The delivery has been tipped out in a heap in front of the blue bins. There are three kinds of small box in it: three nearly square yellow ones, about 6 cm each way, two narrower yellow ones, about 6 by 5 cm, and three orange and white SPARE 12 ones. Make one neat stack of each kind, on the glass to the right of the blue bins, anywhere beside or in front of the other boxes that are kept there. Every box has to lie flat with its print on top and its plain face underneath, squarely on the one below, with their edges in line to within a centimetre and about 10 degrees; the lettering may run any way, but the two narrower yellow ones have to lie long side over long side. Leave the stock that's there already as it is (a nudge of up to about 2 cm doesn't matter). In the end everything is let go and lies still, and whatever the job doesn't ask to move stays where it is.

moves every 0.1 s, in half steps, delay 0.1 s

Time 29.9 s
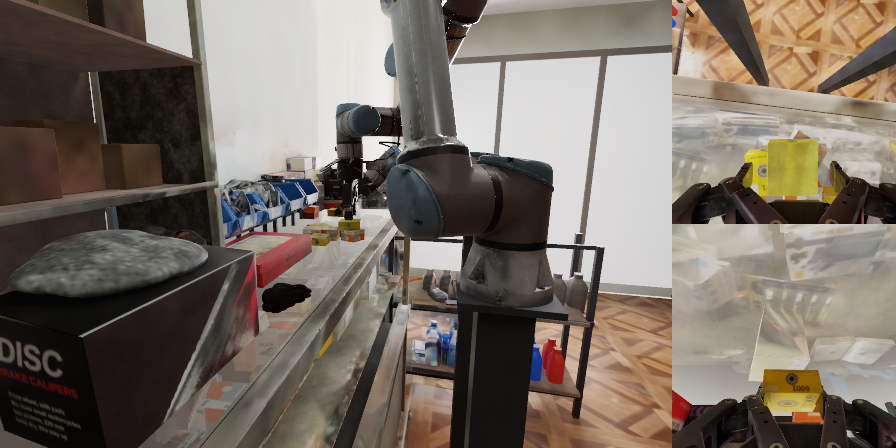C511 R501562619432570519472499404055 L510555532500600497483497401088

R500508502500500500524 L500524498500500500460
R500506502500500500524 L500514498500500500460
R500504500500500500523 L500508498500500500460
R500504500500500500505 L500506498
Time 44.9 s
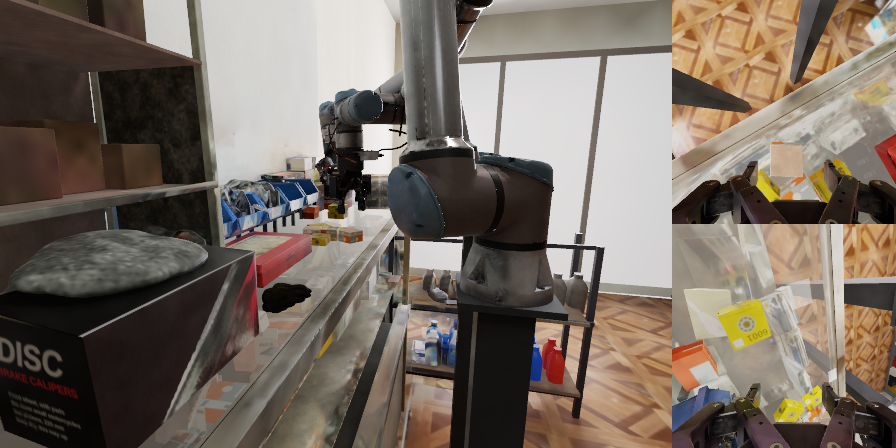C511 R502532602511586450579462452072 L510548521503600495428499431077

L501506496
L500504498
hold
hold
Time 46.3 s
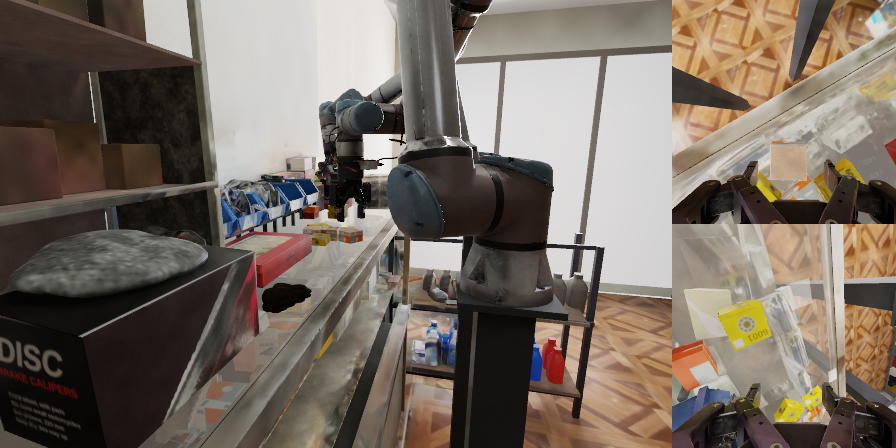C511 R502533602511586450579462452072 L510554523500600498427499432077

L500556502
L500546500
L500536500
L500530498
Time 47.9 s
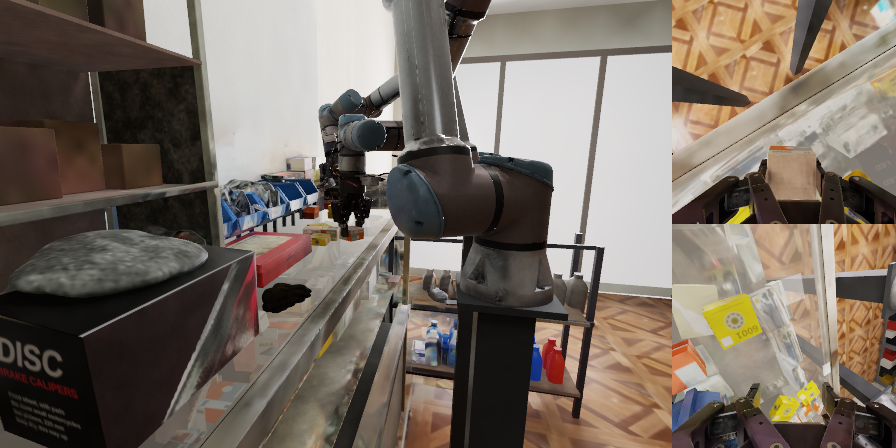C511 R503532596515580441573451452072 L510560522498600506425503434052

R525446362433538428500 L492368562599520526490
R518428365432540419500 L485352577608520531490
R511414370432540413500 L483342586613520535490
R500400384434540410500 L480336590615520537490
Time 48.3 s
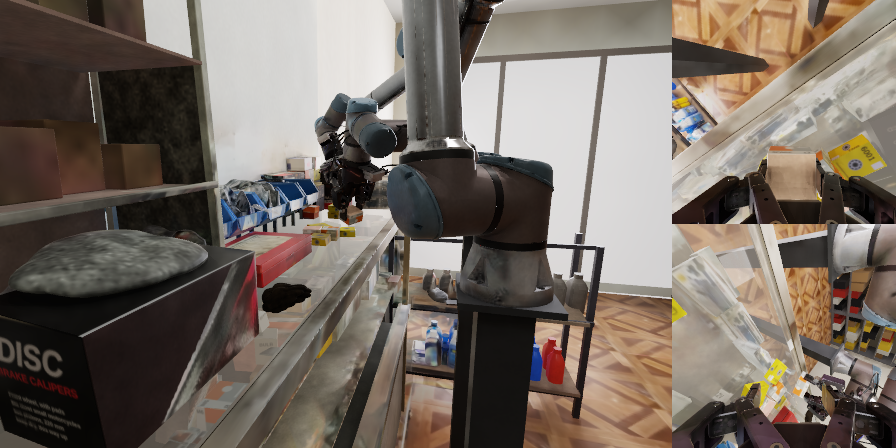C511 R506527582523558422550424459072 L509548529491591541420517443052

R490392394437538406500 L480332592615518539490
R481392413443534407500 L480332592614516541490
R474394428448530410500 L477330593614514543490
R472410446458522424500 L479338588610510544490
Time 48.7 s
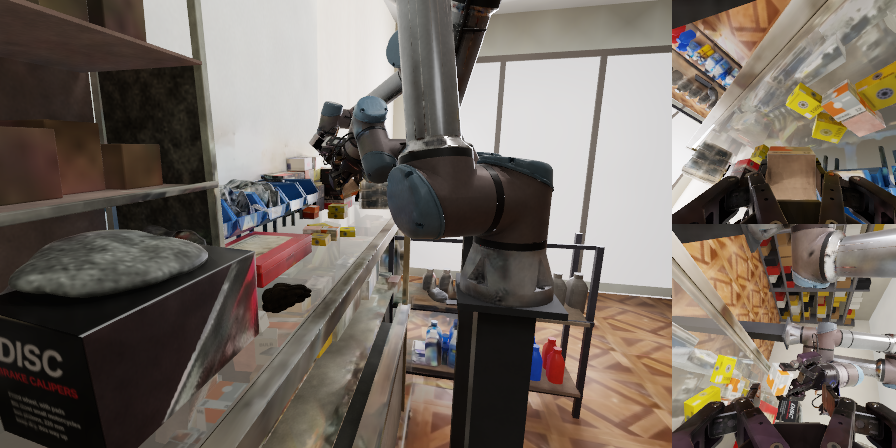C511 R506513568525521405506402480072 L506526543483554582411528463052

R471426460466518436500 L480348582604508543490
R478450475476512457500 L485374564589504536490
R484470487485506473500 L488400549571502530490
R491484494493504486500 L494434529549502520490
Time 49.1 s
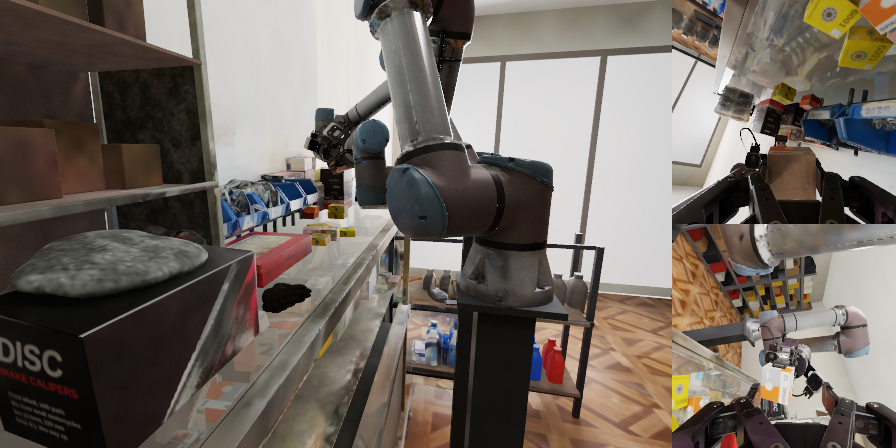C511 R503505563521502402481402494072 L504509553480514597406525477052

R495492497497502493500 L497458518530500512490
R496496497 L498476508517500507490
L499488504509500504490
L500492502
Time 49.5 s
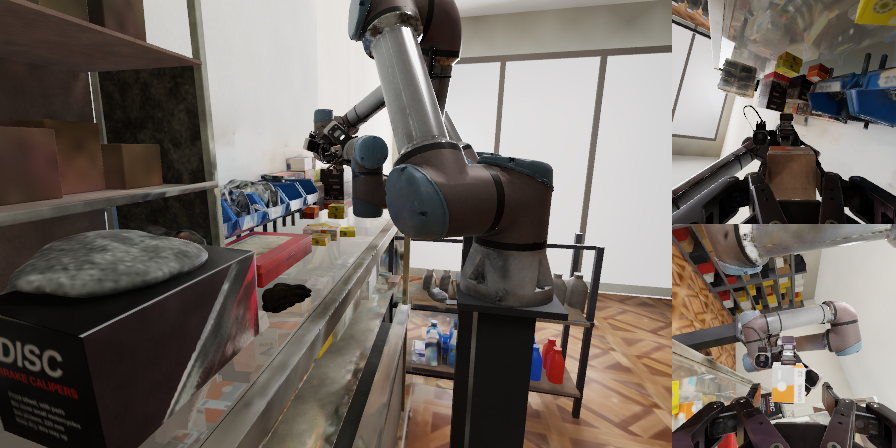C511 R502504563520500402478403496072 L504504554479501598405523480052

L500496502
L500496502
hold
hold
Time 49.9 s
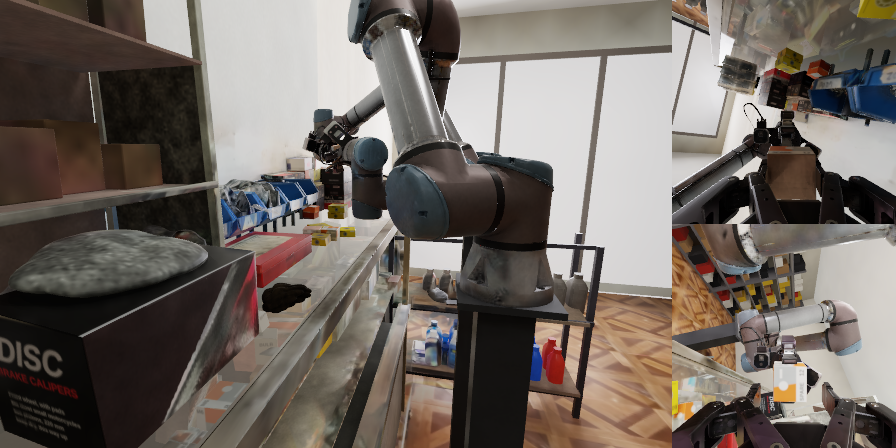C511 R502504563520500402478403496072 L504504555479499598405523480052

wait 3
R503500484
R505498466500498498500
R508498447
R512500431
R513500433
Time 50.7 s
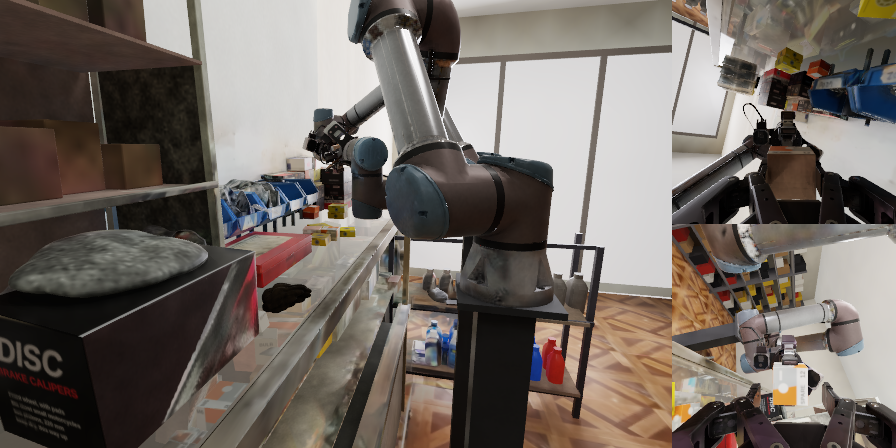C511 R503503558521500402478403495072 L503504555479499598405523480052

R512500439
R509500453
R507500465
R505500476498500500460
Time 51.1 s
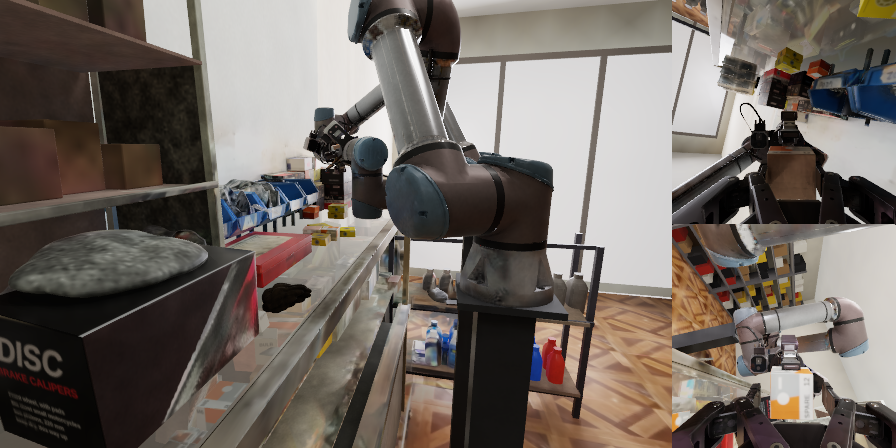C511 R504503551521500402478403495072 L504504555479499598405523480052

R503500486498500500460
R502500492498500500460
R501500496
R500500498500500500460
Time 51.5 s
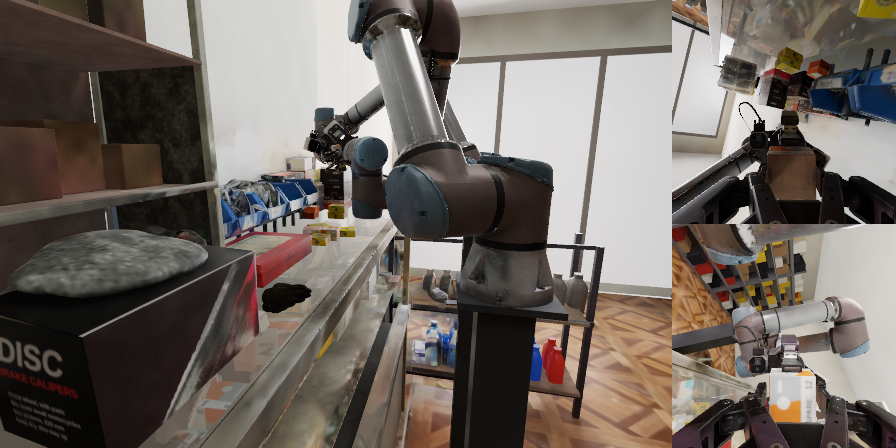C511 R504503550521500402478403495052 L504504555479499598405523480052

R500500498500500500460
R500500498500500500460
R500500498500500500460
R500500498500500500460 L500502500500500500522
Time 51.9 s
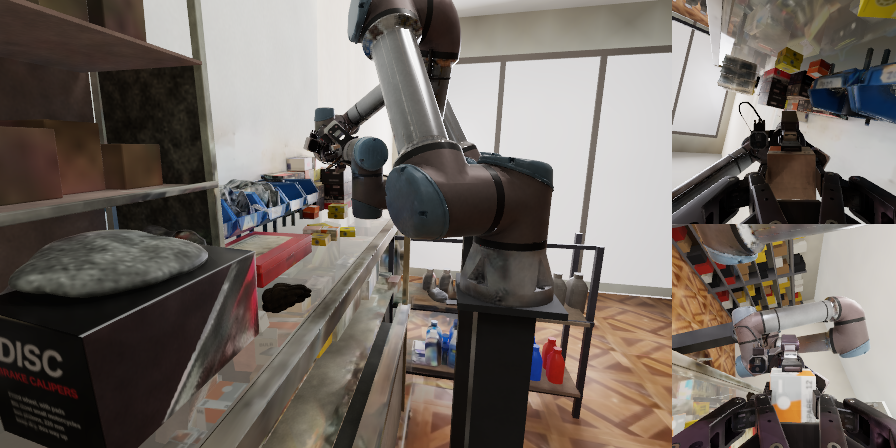C511 R504503550521500402478403495042 L504504554479499598405523480052

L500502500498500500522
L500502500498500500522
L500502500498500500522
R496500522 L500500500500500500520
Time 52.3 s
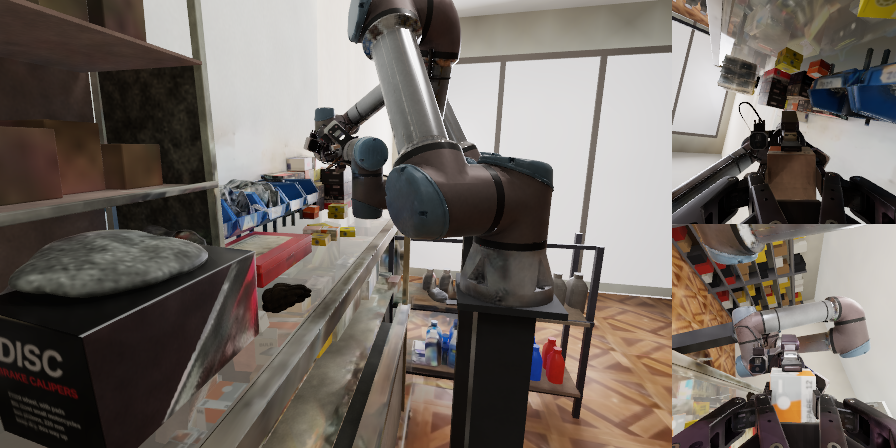C511 R504503550521500402478403495043 L504504554479500598405523480069

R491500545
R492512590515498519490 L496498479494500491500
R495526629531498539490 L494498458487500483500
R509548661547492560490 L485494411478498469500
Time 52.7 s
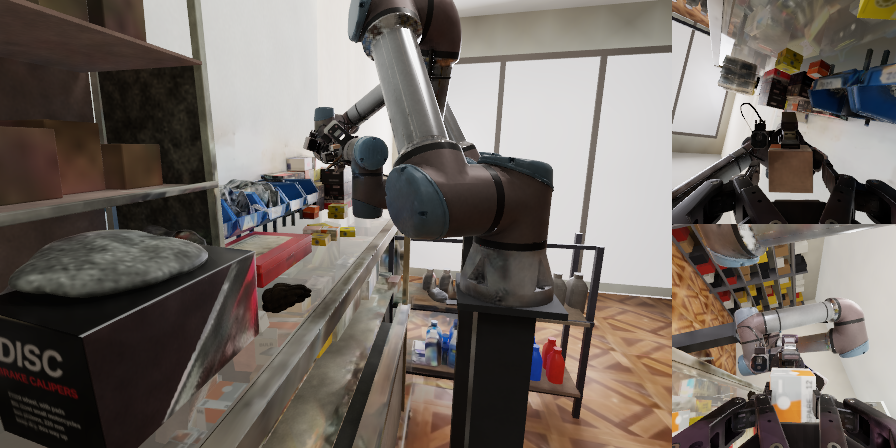C511 R504504554521502402480402494043 L504504554479500598405523480074

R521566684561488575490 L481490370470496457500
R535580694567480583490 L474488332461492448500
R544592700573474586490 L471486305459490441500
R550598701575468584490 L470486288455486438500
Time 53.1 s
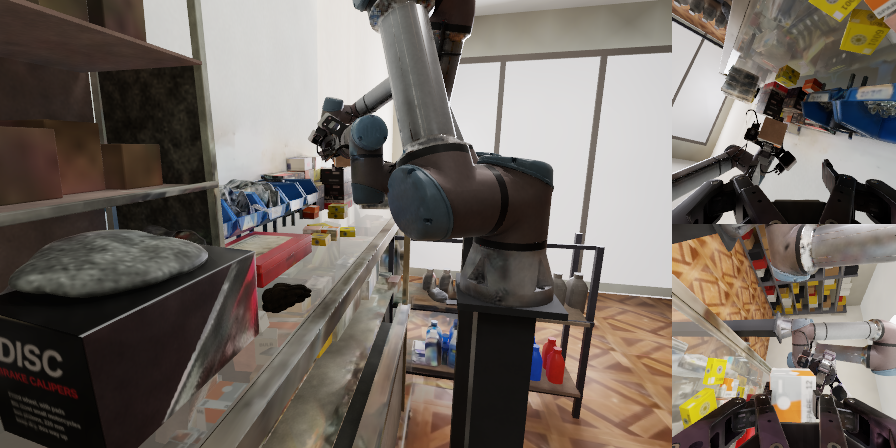C511 R506511575521530407509405472043 L501502541479515597410535475074

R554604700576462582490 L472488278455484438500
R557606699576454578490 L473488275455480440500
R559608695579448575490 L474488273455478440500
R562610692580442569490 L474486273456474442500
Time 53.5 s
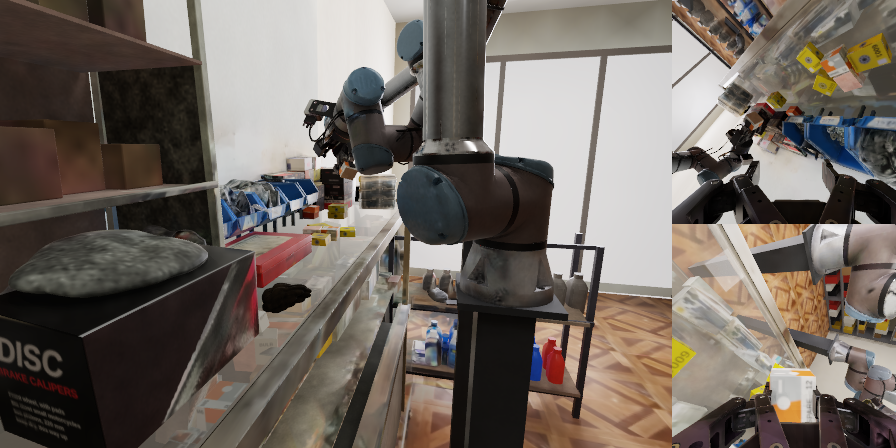C511 R513525601516567428550431447043 L496500512480541589425552459074

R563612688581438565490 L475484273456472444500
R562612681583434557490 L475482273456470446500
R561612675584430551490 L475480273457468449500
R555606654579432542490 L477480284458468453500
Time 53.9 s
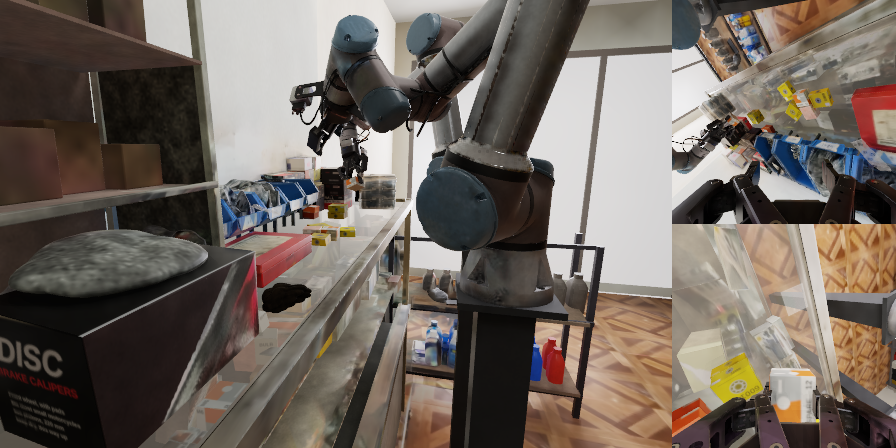C511 R520539623509591459579468447043 L492499484482562577444557441074

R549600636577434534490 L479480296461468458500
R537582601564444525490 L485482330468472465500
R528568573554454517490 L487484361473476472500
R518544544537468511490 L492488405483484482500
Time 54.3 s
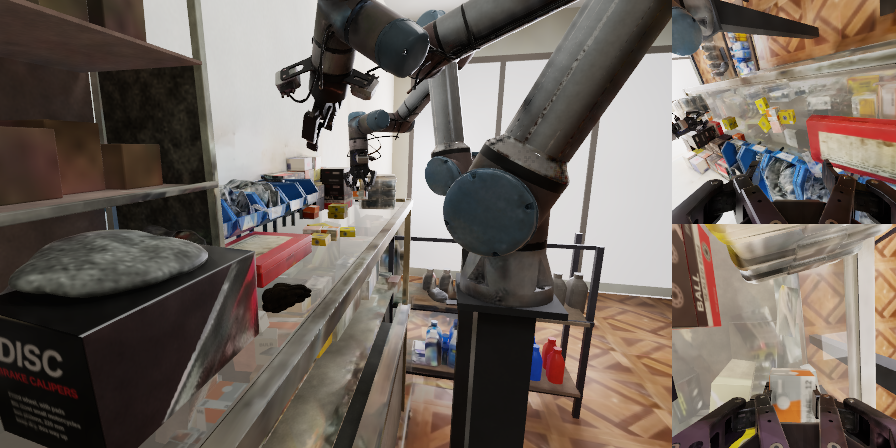C511 R525550638503599486592492462043 L490497463484574565460555427074

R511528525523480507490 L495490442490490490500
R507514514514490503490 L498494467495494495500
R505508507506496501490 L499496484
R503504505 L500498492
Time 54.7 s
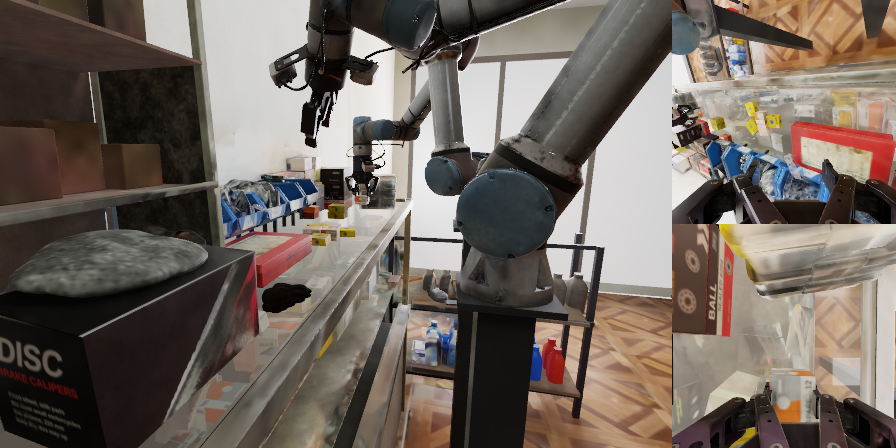C511 R527554642500600499596499472043 L489496454485579560467553422074

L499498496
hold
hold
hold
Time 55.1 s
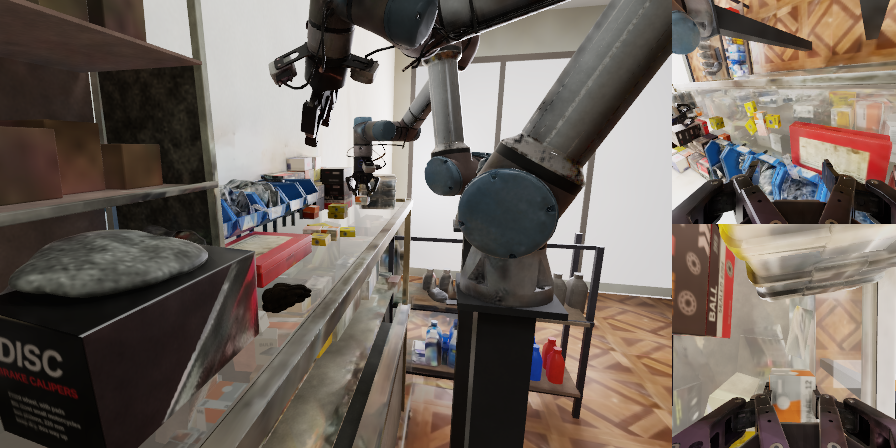C511 R527555642501600499596499472043 L489495454485579560468553422074

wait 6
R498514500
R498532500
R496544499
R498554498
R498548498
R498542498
